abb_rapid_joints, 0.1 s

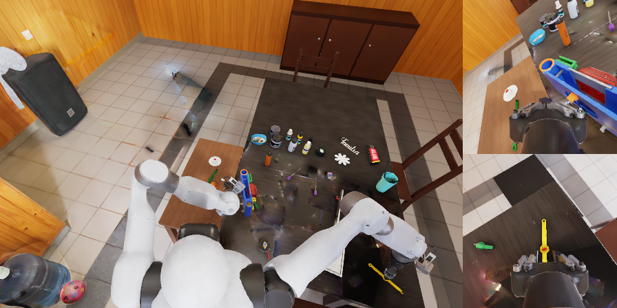R joints -107 -42 -32 75 -100 -21 33, 108 -795 33, -19 -17 -97, -68 74 0, 35. L joints -45 -85 94 -102 -128 12 -65, 556 -93 88, 76 -10 -65, -49 -75 -45, 0. Camera -119 -62 1162, 63 -1 -77, 1 -100 2
T_ROB_R: MoveAbsJ [-106.9,-42.4,-31.7,75.1,-100.3,-20.8,33.1], vmax, fine, tool0;
T_ROB_R: g_MoveTo 34.6;
T_ROB_L: MoveAbsJ [-45.1,-85.4,93.8,-102.3,-127.5,12.1,-65.1], vmax, fine, tool0;
T_ROB_L: g_MoveTo 0.0;

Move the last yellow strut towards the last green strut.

T_ROB_R: MoveAbsJ [-107.4,-41.9,-31.2,74.6,-100.3,-20.6,33.2], vmax, fine, tool0;
T_ROB_R: g_MoveTo 32.3;
